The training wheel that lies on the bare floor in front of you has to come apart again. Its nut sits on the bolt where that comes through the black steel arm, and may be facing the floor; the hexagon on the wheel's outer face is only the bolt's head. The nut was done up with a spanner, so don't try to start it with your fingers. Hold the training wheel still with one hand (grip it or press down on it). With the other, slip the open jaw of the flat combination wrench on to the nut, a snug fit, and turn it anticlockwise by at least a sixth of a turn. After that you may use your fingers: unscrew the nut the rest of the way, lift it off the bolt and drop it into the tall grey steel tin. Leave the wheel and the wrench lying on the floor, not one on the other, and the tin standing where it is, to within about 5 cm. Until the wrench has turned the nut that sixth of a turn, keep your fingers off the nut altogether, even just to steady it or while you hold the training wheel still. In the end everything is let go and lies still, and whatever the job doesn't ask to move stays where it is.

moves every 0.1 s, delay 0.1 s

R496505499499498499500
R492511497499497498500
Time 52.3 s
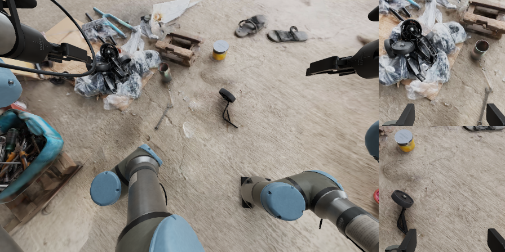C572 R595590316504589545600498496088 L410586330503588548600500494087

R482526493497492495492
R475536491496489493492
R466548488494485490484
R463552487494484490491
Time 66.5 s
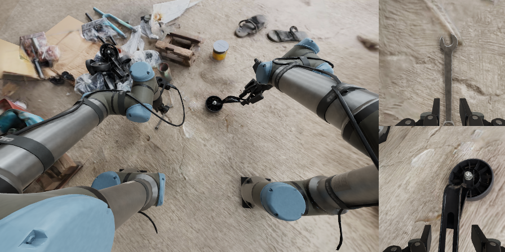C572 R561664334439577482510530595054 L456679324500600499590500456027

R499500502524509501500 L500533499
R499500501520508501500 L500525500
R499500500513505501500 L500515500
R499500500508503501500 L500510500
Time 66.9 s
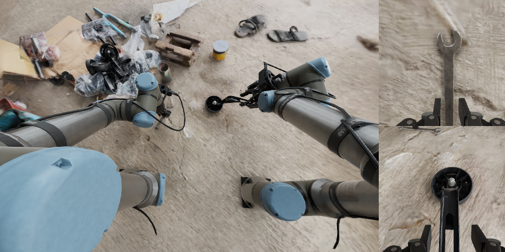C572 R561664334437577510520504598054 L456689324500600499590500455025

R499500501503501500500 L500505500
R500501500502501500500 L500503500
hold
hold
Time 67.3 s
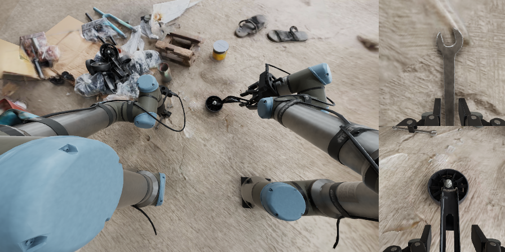C572 R561664334437577513521500598054 L456690324500600499590500455025

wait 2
L500501500
hold
L500502500
hold
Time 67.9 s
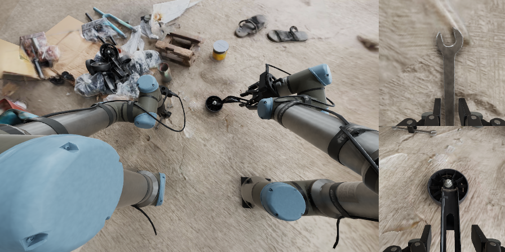C572 R561664334437577513521500598054 L456690324500600499590500455025

L500502500
L500502500
L500502500
L500502500
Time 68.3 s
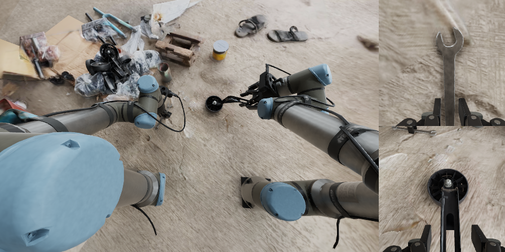C572 R561664334437577513521500598054 L456691324500600500590500455025

L500500500
L500500500
L500499498
hold
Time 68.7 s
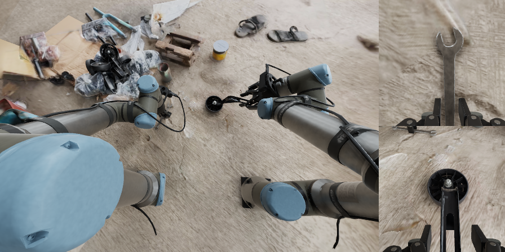C572 R561664334437577513521500598054 L456691324500600500590500455025

R500500500500500500460 L500499499
R500500500500500500460 L500498500
R500500500500500500460 L500498500500500500475
R500500500500500500463 L500499500500500500475
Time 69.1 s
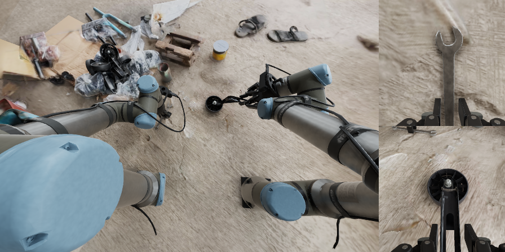C572 R561664334437577513521500598025 L456691323500600499590499455024

R500500500500500500475 L500499501500500500476
R500500500500500500475 L500499501500500500487
R500500500500500500475 L500499501500500500487
L500500500500500500487
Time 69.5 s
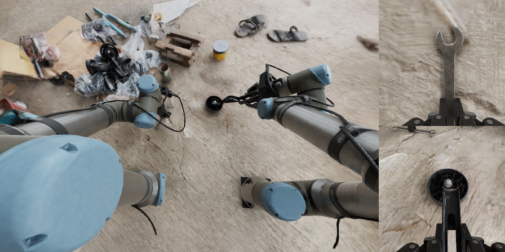C572 R561664334437577513521500598025 L456690324500600499590499455013

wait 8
L500494500500504500490
L500488500500508500490
L501474501499519501490
L501464501499527501490
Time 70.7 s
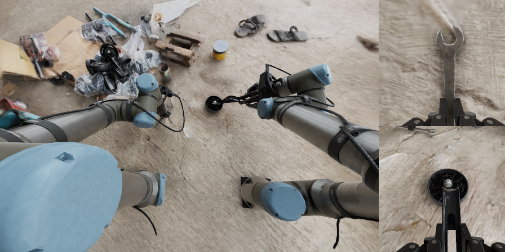C572 R561664334437577513521500598025 L456687324500600499585499447013

L511463509499537501490
L520471515499539501490
L534485525499541501490
L540494530499541501490
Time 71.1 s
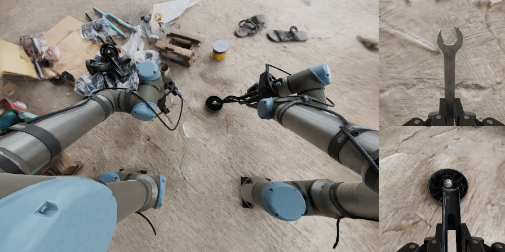C572 R561664334437577513521500598025 L462675329498600498551499414013

L545501534498542501490
L545501534498541502490
L544501533498541502490
L544501533499541501490
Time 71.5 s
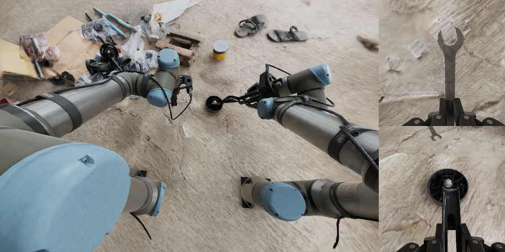C572 R561664334437577513521500598025 L479675341495600498501498400013

L544501534498541501490
L545501534498541501490
L545501534498541502490
L545501533499541501490
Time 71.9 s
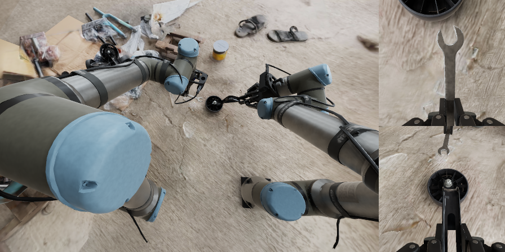C572 R561664334437577513521500598025 L495675354494600499451496413013

L542501531499539501490
L540501529499536501490
L532502522499529501490
L526503516499523501490
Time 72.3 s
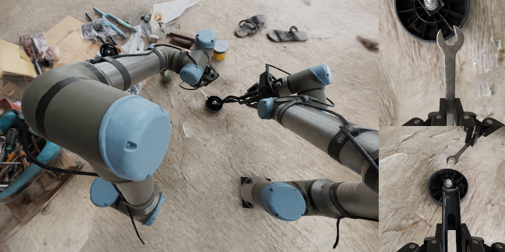C572 R561664334437577513521500598025 L510675365492600502417495444013

L521506506499513501490
L523509500499507501490
L518509496
L513508496
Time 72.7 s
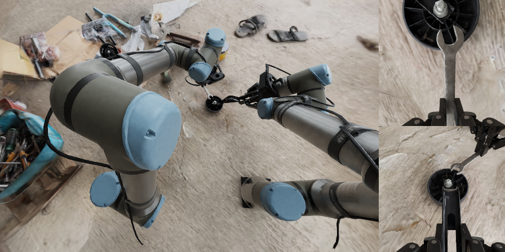C572 R561664334437577513521500598025 L517677366492600502411493455013

L506505497
L504503498
hold
hold
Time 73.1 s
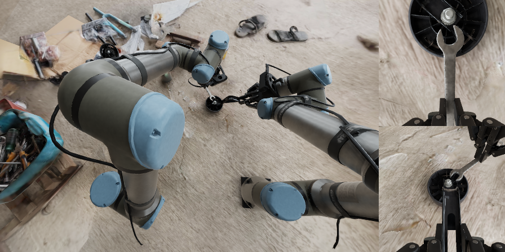C572 R561664334437577513521500598025 L519678365492600501411493455013

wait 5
L499500497
L499500495
L499500493
L501499494
L503499496500501499490
